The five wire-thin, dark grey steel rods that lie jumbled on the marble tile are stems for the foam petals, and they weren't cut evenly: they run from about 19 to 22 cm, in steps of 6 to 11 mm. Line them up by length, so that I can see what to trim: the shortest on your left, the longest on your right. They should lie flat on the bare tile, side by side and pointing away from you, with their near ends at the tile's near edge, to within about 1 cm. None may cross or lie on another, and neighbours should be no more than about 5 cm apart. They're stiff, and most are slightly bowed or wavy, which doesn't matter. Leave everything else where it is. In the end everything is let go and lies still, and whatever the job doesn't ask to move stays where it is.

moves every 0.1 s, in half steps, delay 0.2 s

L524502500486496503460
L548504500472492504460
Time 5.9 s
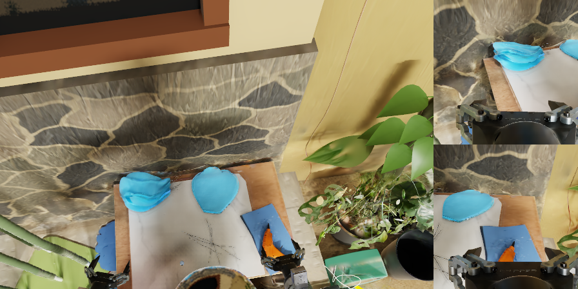C562 R546819330483558579598499522104e574743185 L410822317512558581599501485104e419741175

L577492511474494502460
L581492513478496502460
L577496511482496500460
L575498510482496500463
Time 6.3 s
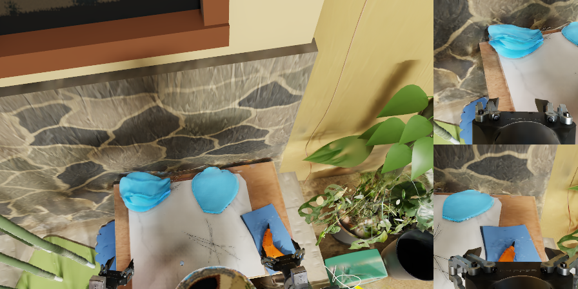C562 R546819330483558579598499522104e574743185 L420825315505574567600502490052e417743178

L578502509480494500478e324484591
L576504504480500502491
L578510499476500502500e353500650
L582508503476500502500e405526655
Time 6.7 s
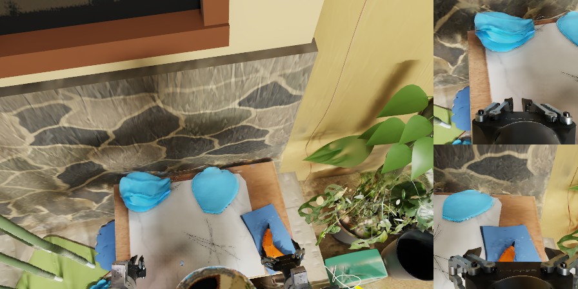C562 R546819330483558579598499522104e574743185 L433825316501583556600501497015e402746192

L573504510480500502500
L575506512482500500500
L573510510480496498500e515558612
L569508510480496498500e528556601
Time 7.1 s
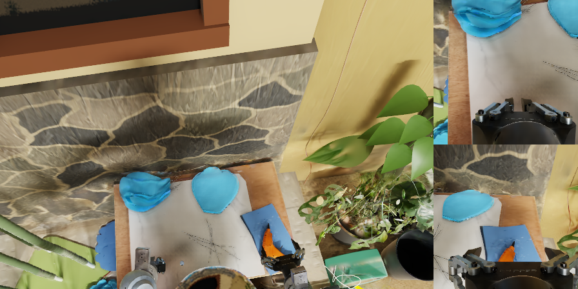C562 R546819330483558579598499522104e574743185 L447828315499592540600502499015e389753218

L567508512480496500500
L573512510478496500500
L572514508480496498500e475480679
L559514513482496500500e456438717
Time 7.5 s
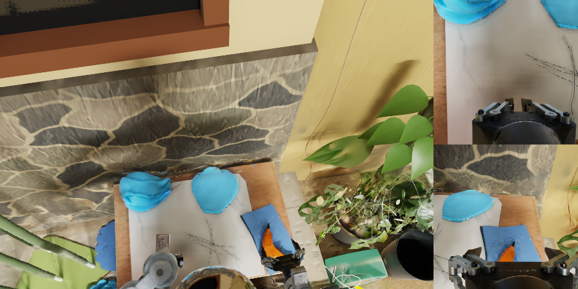C562 R546819330483558579598499522104e574743185 L463831315499597523600500504015e393760241

L551514514480498504500
L553512518482498504500
L559516515486492501500
L557518513488488501500
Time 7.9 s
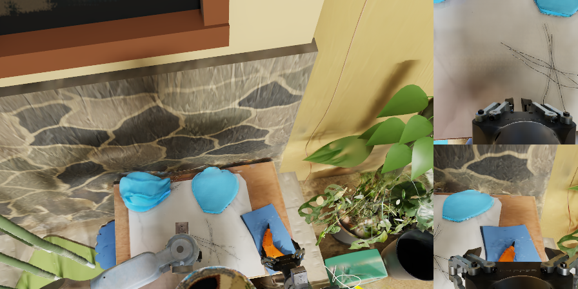C562 R546819330483558579598499522104e574743185 L477833315500600507600500508015e393756272

L558518505488488501500e549496566
L533512509496494502500
L526512506500492500500
L528512500500488500500e521490534
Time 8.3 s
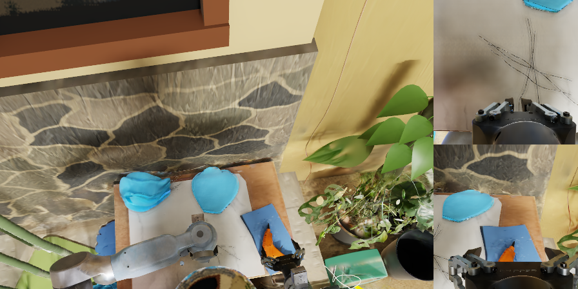C562 R546819330483558579598499522104e574743185 L487836316500600501599500515015e402754287

L532512499498490500500e523482542
L520508506500494502500
L516508503500494502500
L516506499500494500500e513482531
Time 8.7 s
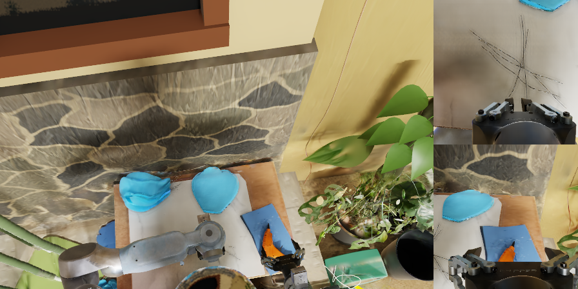C562 R546819330483558579598499522104e574743185 L493838317500600500597500523015e406752293

L514506499e511472539
L509504507502498502500
L512506503500496502500
L512506499500496502500e514478529
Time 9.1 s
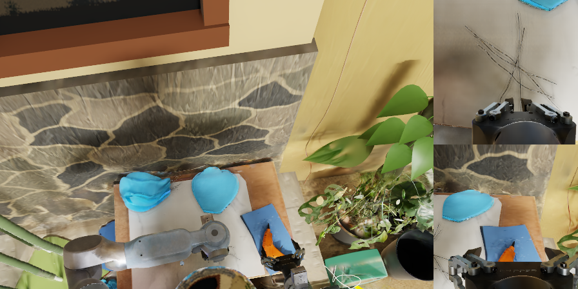C562 R546819330483558579598499522104e574743185 L496839317500600500597500526015e408750298

L506504499e506476527
L498500506
hold
hold
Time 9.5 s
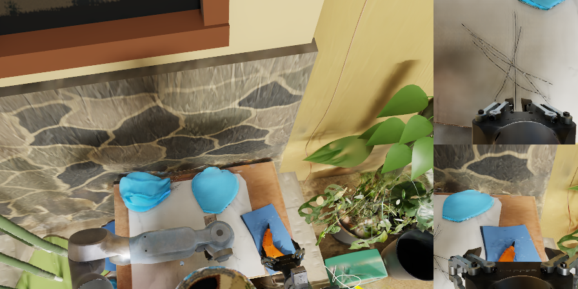C562 R546819330483558579598499522104e574743185 L498840317500600500596500528015e410748301

hold
L498506500
L498512500
L498516498e500480518
L500516498e502474524
L496512504
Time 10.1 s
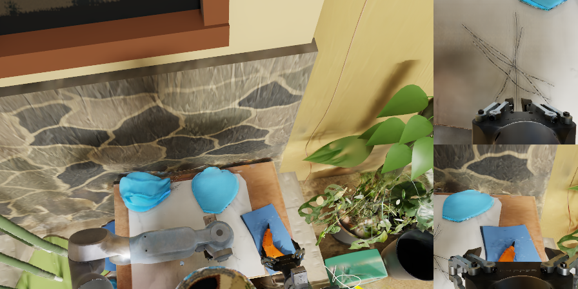C562 R546819330483558579598499522104e574743185 L497841316500600500596500528015e410747301

L498514502
L500516498
L500512498e504480518
L500510498e506474525
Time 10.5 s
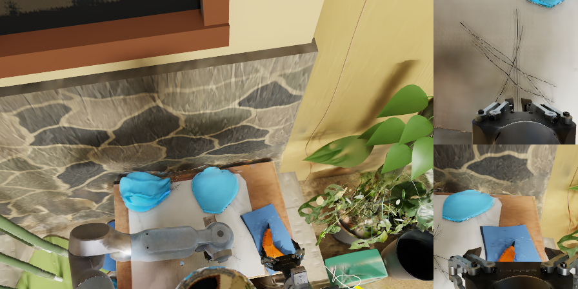C562 R546819330483558579598499522104e574743185 L497845317499600500596501528015e411744305

L498508506
L498508502
L500506498
L502506498
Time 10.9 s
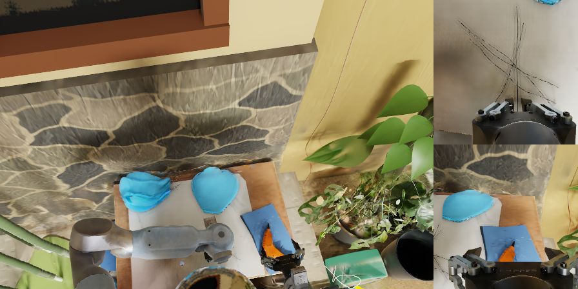C562 R546819330483558579598499522104e574743185 L497846317499600500596501528015e412742307

L502506498e505486512
L500500500
L500500500
hold
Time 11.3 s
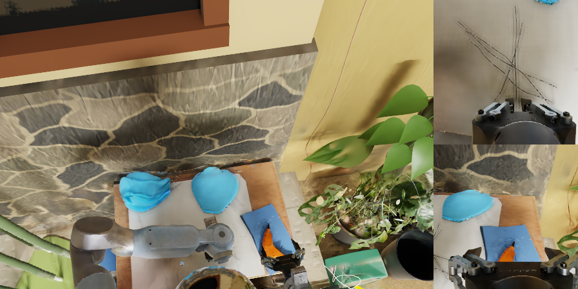C562 R546819330483558579598499522104e574743185 L498846317500600500596500528014e412741308

hold
hold
Le497508492
L500504498500500498486
L500506498500498498486e500496504
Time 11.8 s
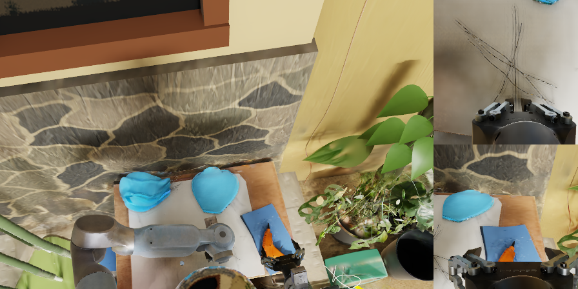C562 R546819330483558579598499522104e574743185 L498846317499600500596501528014e413740309

L496504500500498500492e501492506
L496504502
L498504502
L498504502
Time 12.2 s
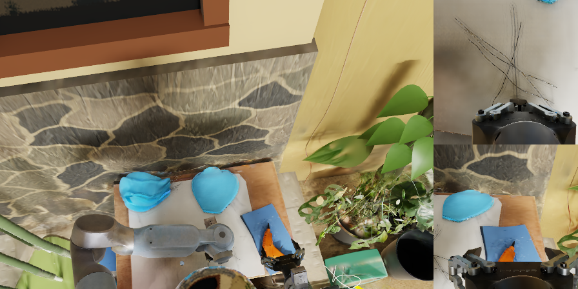C562 R546819330483558579598499522104e574743185 L498847316500600500596500529001e413740309

L496472502
L496440502
L504450504
L507478507
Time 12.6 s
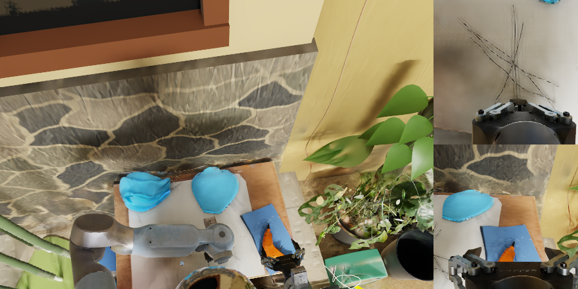C562 R546819330483558579598499522104e574743185 L497842316499600500596501529001e412739309

L502496500
hold
hold
hold
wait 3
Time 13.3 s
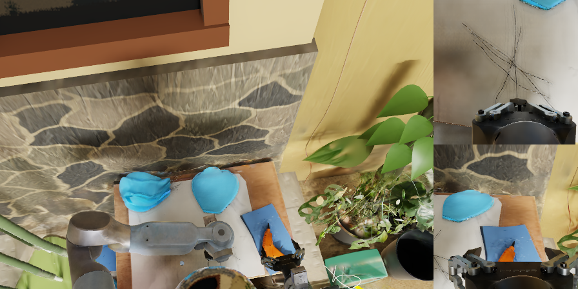C562 R546819330483558579598499522104e574743185 L498839316500600500596500528001e410737310

hold
L478496494500506500500
L457492488500510500500
L437492483500508500500
L432494476500508500500
L442498479500508502500
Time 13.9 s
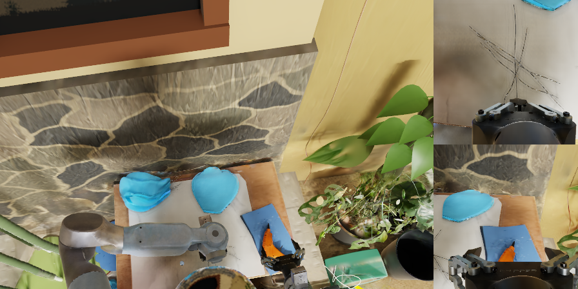C562 R546819330483558579598499522104e574743185 L490838315500600501597500524001e404734307

L444500479498508500500
L438502479500508500500
L437504481
L444504475498506500500
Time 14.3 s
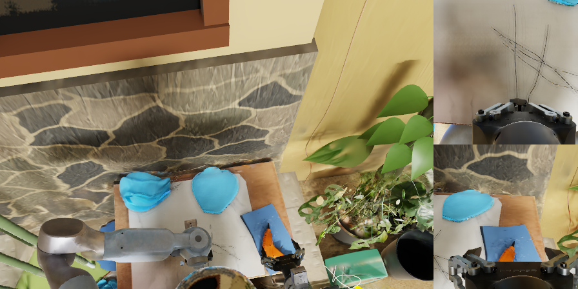C562 R546819330483558579598499522104e574743185 L480838311500600500598500520001e395730303

L438506477498508500500
L439508481500506500500
L450510480500506500500
L451512482498506500500
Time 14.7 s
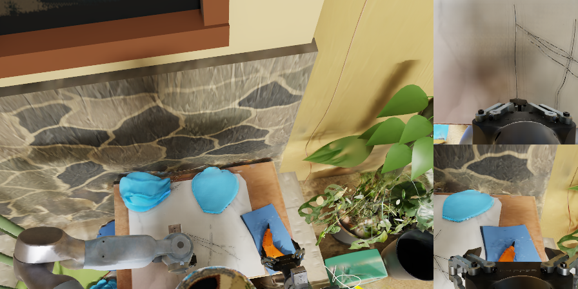C562 R546819330483558579598499522104e574743185 L466839307500600501599500515001e384725295

L455512482498506500500
L463508489
L475506488
L485512493
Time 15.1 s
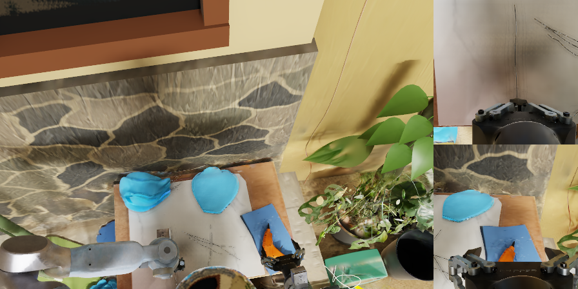C562 R546819330483558579598499522104e574743185 L457841304500600500599500511001e379722290

L490516495
L490518495
L490516495
L491516493
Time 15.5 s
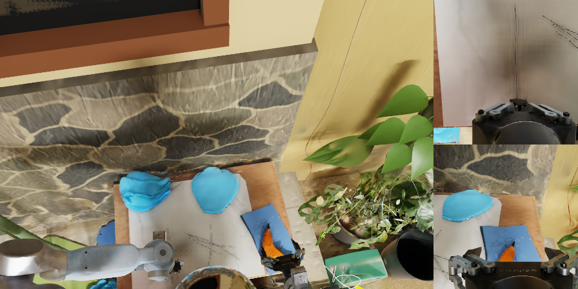C562 R546819330483558579598499522104e574743185 L455843304501600500599499511001e377722288

L490516495
L492514495
L494508498
L498504496
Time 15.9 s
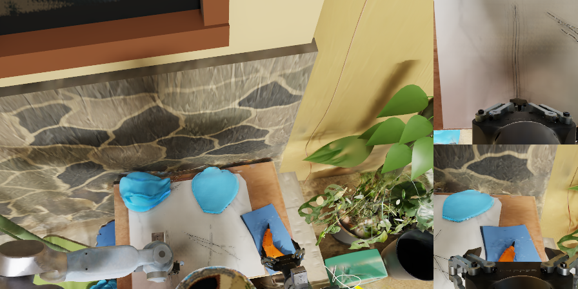C562 R546819330483558579598499522104e574743185 L454846304501600500599499511001e377722288

Le499508494
hold
hold
hold
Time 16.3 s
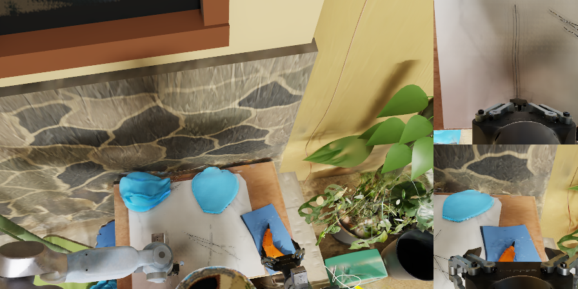C562 R546819330483558579598499522104e574743185 L454846303500600500599500511001e377723287

hold
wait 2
L500498500500502500514
L500496500500502500514
L504480502500500500512
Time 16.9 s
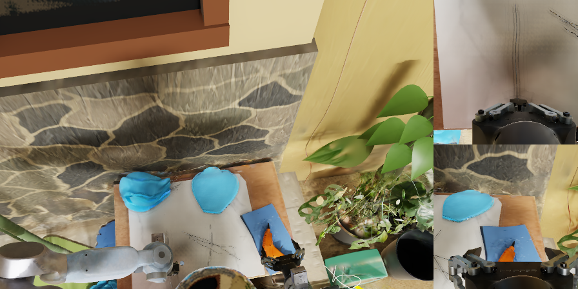C562 R546819330483558579598499522104e574743185 L454846303500600500599500511002e377723287

L510464505
L535466517502506500500
L554476527502512500500
L570484532500514498500
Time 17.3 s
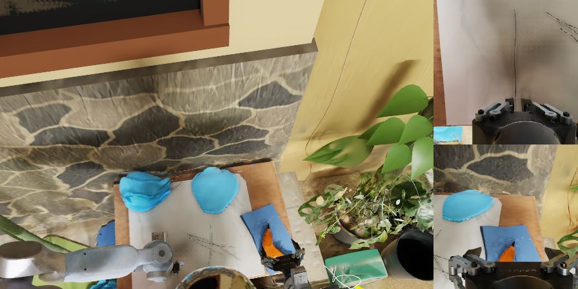C562 R546819330483558579598499522104e574743185 L455842304499600500600501510014e379723289

L567488536500510498500e545528540
L565492536502508500500e547528536
L568496530500508500500
L568500530500510500500
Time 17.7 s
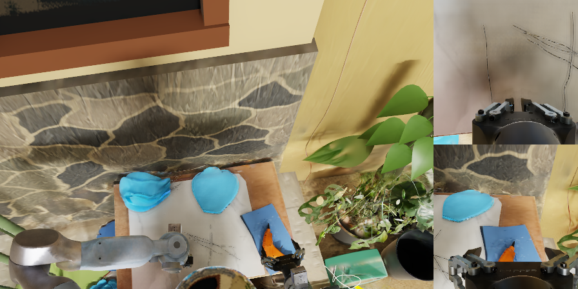C562 R546819330483558579598499522104e574743185 L469839310499600500600501502014e387726297

L562500531502508500500
L538500521
L531502517500504500500
L529506516
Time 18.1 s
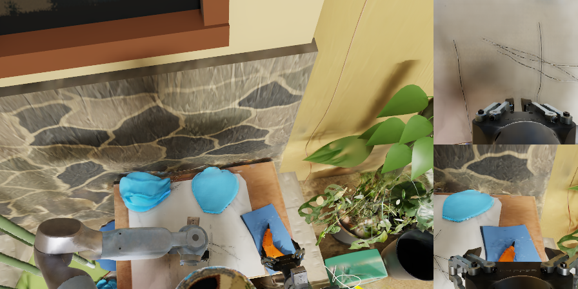C562 R546819330483558579598499522104e574743185 L480839315500600500600500496014e396730304

L533504517500504498500
L525504512
L521502508500504500500e522492520
L519502508e522490522
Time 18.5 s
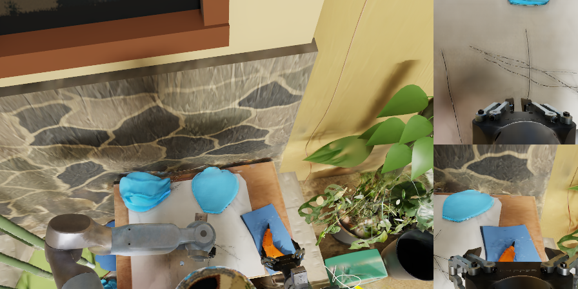C562 R546819330483558579598499522104e574743185 L484841317500600500600500494014e401731307

L513502509
L511504507
L514502505500502500500
L514502505
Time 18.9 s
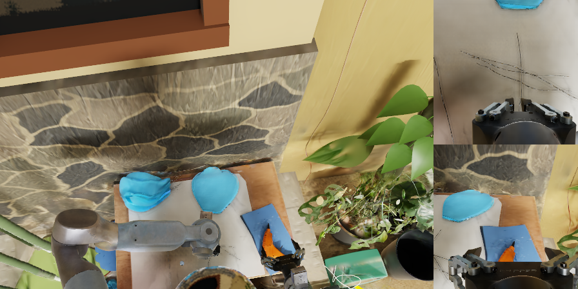C562 R546819330483558579598499522104e574743185 L488841319500600500600500493014e405731310

L510500501
L504500498e507492509
Le503492506
hold
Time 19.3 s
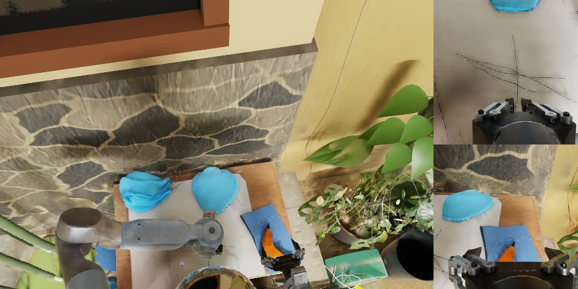C562 R546819330483558579598499522104e574743185 L490841320500600500600500492014e406731311

hold
hold
L502508500500502500500
L500516500
L498518502500504500500
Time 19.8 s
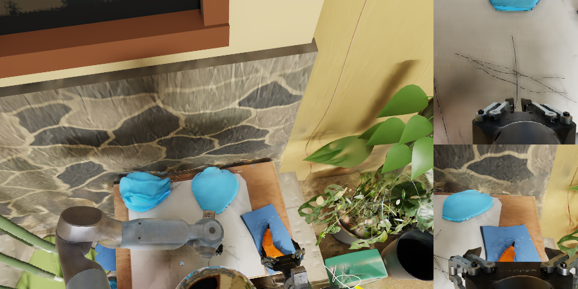C562 R546819330483558579598499522104e574743185 L490842320500600500600500492014e407730311

L498518500
L500516500
L500516498
L500516500
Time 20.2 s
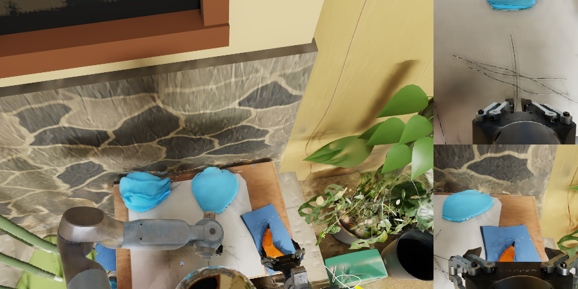C562 R546819330483558579598499522104e574743185 L490845320500600501599500490014e407731311

L498510500
hold
hold
hold
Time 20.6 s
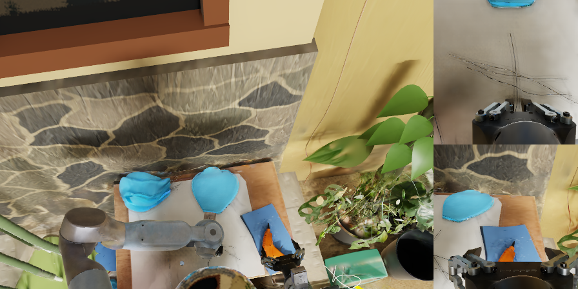C562 R546819330483558579598499522104e574743185 L490846320500600500599500490014e408732311

L498504500500500500486
L498506500500500500486
L498504500500500502492
hold
hold
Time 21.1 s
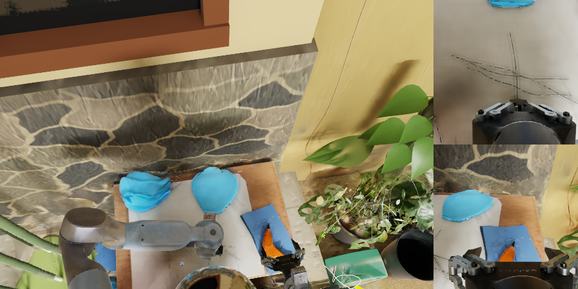C562 R546819330483558579598499522104e574743185 L490847320500600501599500490001e408732311

hold
L498470500
L498438500
L504450504
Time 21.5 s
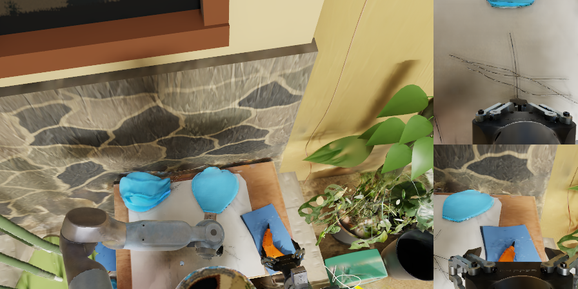C562 R546819330483558579598499522104e574743185 L489846319499600500599501490001e408732311

L507478507
L502496500
L502496500
hold
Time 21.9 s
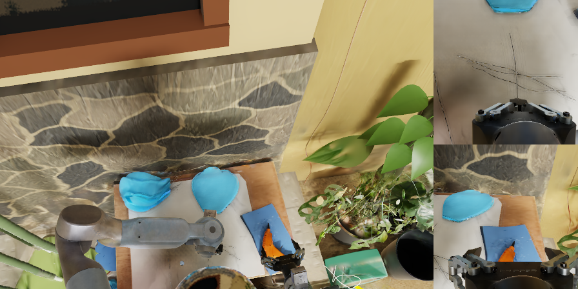C562 R546819330483558579598499522104e574743185 L490840319499600500599501490001e406729312

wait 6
L478496496500494498500
L457492490500490498500
L437494489500490500500
L433494484500494500500
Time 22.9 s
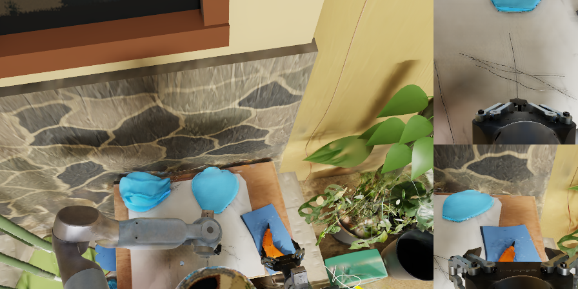C562 R546819330483558579598499522104e574743185 L485839319500600500600500494001e402728310

L441498485500494500500
L443502485500494500500
L437504485500494500500
L439504485500494502500
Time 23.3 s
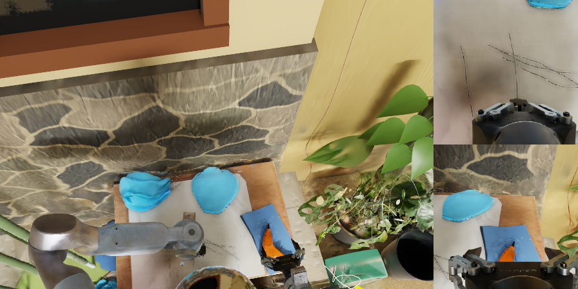C562 R546819330483558579598499522104e574743185 L474838317501600501600499499001e391724303

L441506483498494502500
L437508483498494500500
L439510487500494500500e458496450
L447510485500494500500e464500451
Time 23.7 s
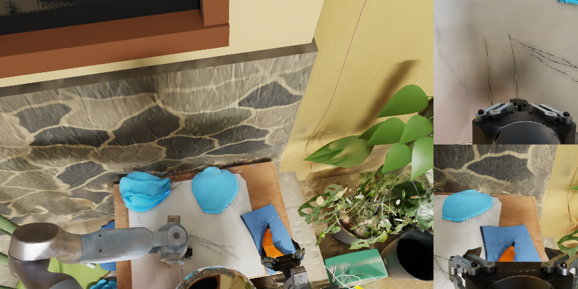C562 R546819330483558579598499522104e574743185 L461839314500600500600500504001e383721296

L457512484
L459512488500496500500
L467510489
L475510488498498502500
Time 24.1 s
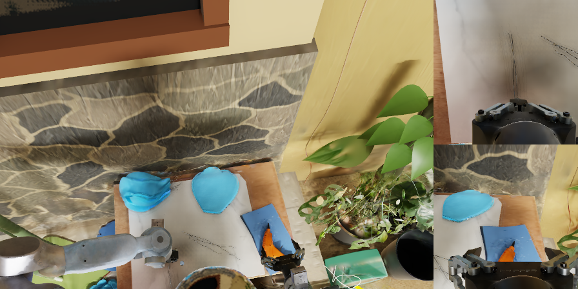C562 R546819330483558579598499522104e574743185 L452840313500600501600500508001e377720288

L485514491
L489518493
L488520495
L488518495
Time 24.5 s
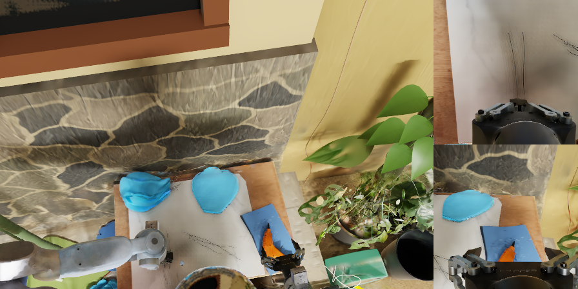C562 R546819330483558579598499522104e574743185 L448842312500600500600500509001e375719285

L490516495e497510490
L491516493
L492514497
L496508500
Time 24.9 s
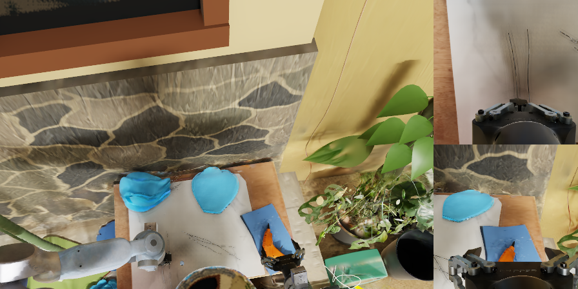C562 R546819330483558579598499522104e574743185 L446845311499600500600501509001e374721284

L498504500
hold
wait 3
L500498498500500500514
L500496498500500500512
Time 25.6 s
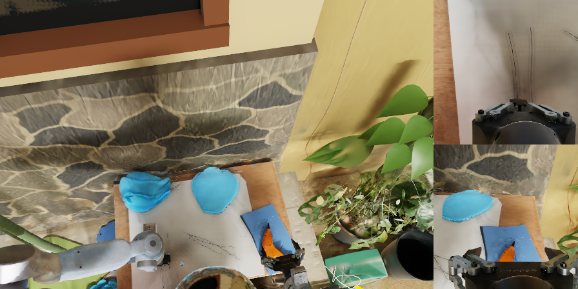C562 R546819330483558579598499522104e574743185 L446846311499600500600501509001e374721284

L506480502500500498509
L509464507
L517468515502484500500
L525482518502470500500
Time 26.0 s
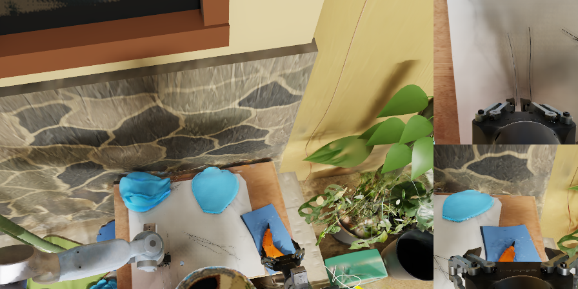C562 R546819330483558579598499522104e574743185 L447843311500600499600500509012e375721284

L536490521500464500500
L540490525500464500500
L544490530500464498500e525534514
L542494528500464498500e525536512
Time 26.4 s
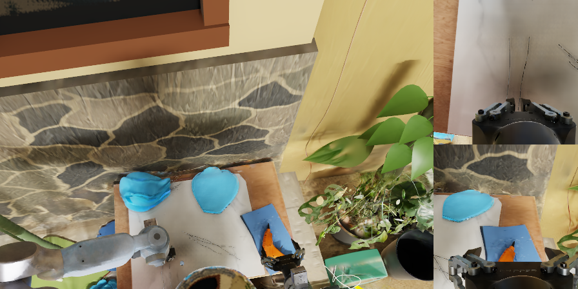C562 R546819330483558579598499522104e574743185 L452841314499600500595501530012e376723286

L544496528500464500500
L544496528500464500500
L544496530500464500500
L540498527500464500500
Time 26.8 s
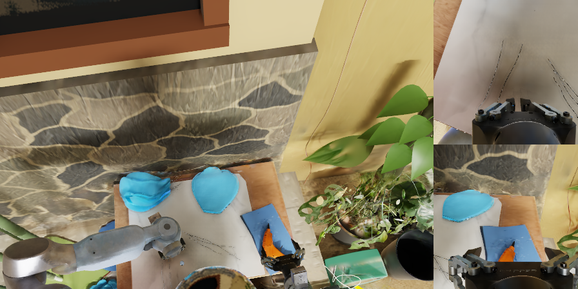C562 R546819330483558579598499522104e574743185 L461839321500600500582500557012e383730290

L542500528500464498500e534542507
L542502528500464500500e536546503
L544504528500462500500
L546502528500464498500
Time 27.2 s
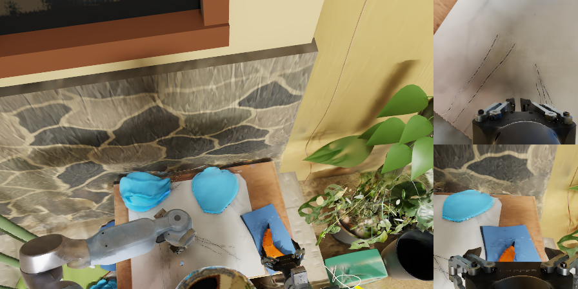C562 R546819330483558579598499522104e574743185 L469839327499600500565501576012e389736293

L538504523498466498500
L532504521498472500500e534538497
L525504516498478500500e531538493
L518504506500486498500
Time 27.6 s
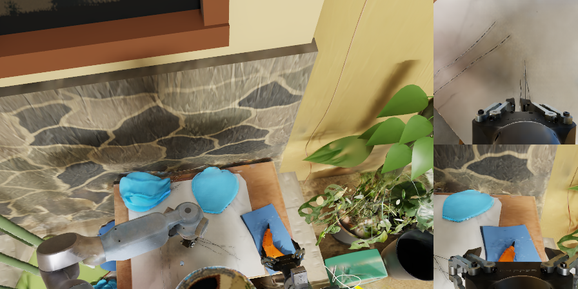C562 R546819330483558579598499522104e574743185 L477840332499600500545500589012e396743295

L511504507500488500500
L513502507500488500500
L515502509500488500500
L511504507500490500500
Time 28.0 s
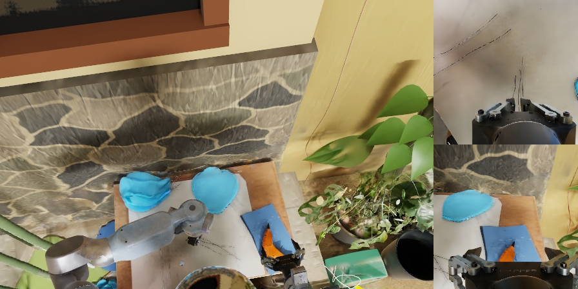C562 R546819330483558579598499522104e574743185 L480840334500600500536500593012e400747294

L513502507498490500500e517520493
L513502509498488500500e519522492
L514502505500490498500
L504502502
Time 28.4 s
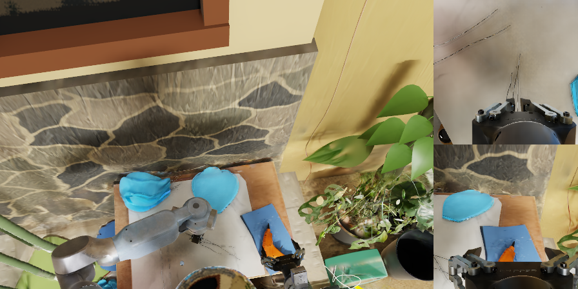C562 R546819330483558579598499522104e574743185 L482841335500600499529501596012e403749294

hold
hold
hold
L502506500
